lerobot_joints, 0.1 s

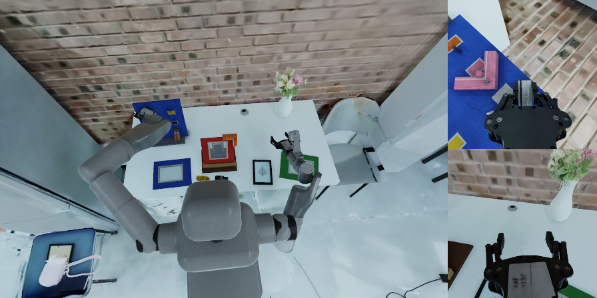R joints -5 14 32 -124 3 49 44, 465 -343 220, 94 21 -28, 22 -98 1, 70. L joints -115 36 128 -81 62 -49 -53, 626 367 248, 61 53 -59, 7 71 70, 22. Camera -121 -28 1220, 47 -2 -88, -7 -100 -1
{"right_j1.pos": -4.6, "right_j2.pos": 13.8, "right_j3.pos": 31.9, "right_j4.pos": -124.3, "right_j5.pos": 3.0, "right_j6.pos": 48.9, "right_j7.pos": 44.1, "right_grip.pos": 100, "left_j1.pos": -115.3, "left_j2.pos": 35.8, "left_j3.pos": 128.4, "left_j4.pos": -80.6, "left_j5.pos": 62.4, "left_j6.pos": -48.5, "left_j7.pos": -53.3, "left_grip.pos": 31}

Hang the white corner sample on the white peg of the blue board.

{"right_j1.pos": -4.6, "right_j2.pos": 13.8, "right_j3.pos": 31.9, "right_j4.pos": -124.3, "right_j5.pos": 3.0, "right_j6.pos": 48.9, "right_j7.pos": 44.1, "right_grip.pos": 100, "left_j1.pos": -114.3, "left_j2.pos": 34.4, "left_j3.pos": 128.3, "left_j4.pos": -78.1, "left_j5.pos": 63.4, "left_j6.pos": -48.6, "left_j7.pos": -51.5, "left_grip.pos": 0}
